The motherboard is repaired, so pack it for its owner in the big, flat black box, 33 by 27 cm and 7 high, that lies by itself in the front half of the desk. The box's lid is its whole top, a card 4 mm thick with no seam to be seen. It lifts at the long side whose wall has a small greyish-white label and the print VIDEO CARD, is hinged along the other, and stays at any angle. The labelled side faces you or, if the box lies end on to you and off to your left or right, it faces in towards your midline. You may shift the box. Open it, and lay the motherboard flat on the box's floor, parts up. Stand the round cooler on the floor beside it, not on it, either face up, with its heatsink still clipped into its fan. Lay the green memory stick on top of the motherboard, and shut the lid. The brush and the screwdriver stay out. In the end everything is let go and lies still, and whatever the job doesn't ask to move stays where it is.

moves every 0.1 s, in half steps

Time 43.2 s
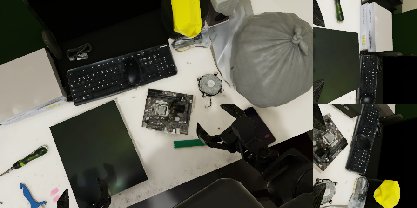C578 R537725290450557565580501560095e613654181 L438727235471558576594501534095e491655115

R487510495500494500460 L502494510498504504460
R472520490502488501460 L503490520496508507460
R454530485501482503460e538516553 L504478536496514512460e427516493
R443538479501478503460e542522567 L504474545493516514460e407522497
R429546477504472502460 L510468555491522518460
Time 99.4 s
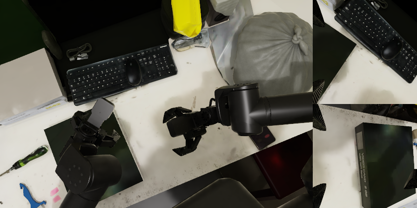C578 R505742268446582481468500595095e616652274 L452732280505592539584517449094e435678185

hold
hold
hold
hold
hold
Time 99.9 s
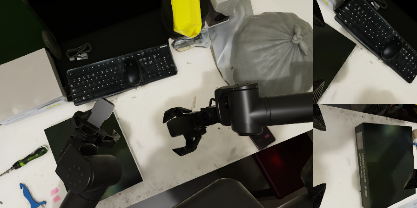C578 R505742268446582481468500595095e616652274 L452732280505592539584517449094e435678185

done
